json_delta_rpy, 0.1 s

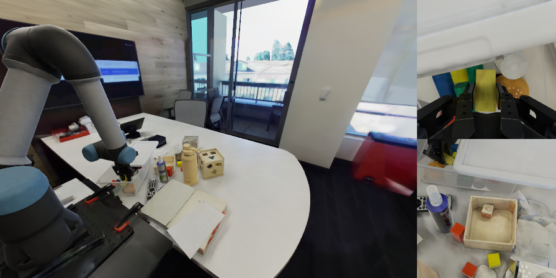R 347 220 63, -6 4 -100, 29 -95 -5, 27. Camera 12 -535 646, 78 45 -43, 49 -87 0

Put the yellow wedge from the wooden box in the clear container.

{"arm": {"position": {"x": -0.4, "y": 0.1, "z": 0.0}, "rotation": {"roll": 0.0, "pitch": 0.0, "yaw": -0.1}, "grip": 0.50}}
